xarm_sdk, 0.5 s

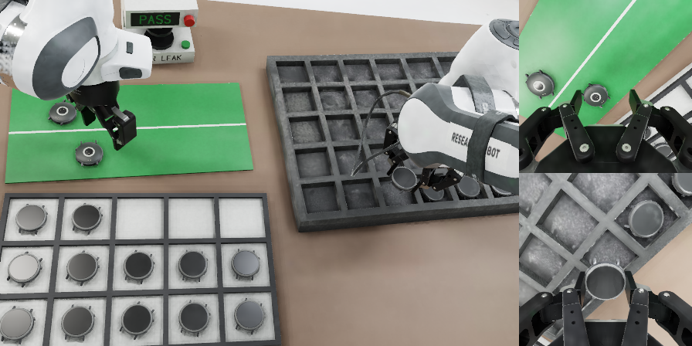R 468 -387 84, 0 3 -100, -66 -75 -2, 46. L 545 118 65, -2 -4 -100, -68 -74 4, 70. Camera 3 -1 858, 51 -15 -85, -4 -99 15
right.set_servo_cartesian([468.1, -387.0, 83.9, -178.7, 1.0, -41.4])
right.set_gripper_position(451)
left.set_servo_cartesian([544.7, 117.6, 64.8, 177.6, -0.9, -42.5])
left.set_gripper_position(678)

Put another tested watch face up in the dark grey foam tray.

right.set_servo_cartesian([470.5, -394.0, 55.6, -180.0, 0.2, -41.4])
right.set_gripper_position(62)
left.set_servo_cartesian([555.3, 119.0, 65.6, 180.1, -0.2, -41.5])
left.set_gripper_position(676)
